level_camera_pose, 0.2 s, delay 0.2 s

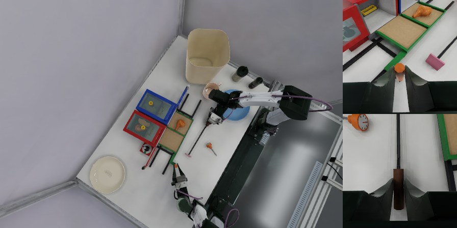R 228 962 125, -47 57 -67, -83 -4 55, 18. L 25 923 -124, -23 15 96, 97 0 23, 16. Camera 986, 0 98 18, 100 0 0
R557740281453557433417496555018 L506731219477515596597500523016

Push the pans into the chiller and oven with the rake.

R559742280455555430416500554000 L506731219477516596597499524009
